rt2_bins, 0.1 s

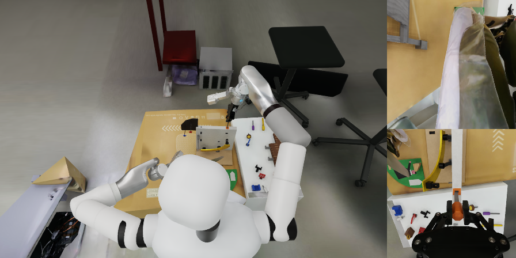R 557 -158 286, 0 18 -98, 100 -10 -1, 16. L 324 13 70, 13 -69 -71, -6 -72 69, 70. Camera -160 33 1250, 56 -1 -83, -4 -100 -1

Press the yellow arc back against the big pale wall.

0 128 128 128 128 128 128 255 129 122 124 127 130 142 0
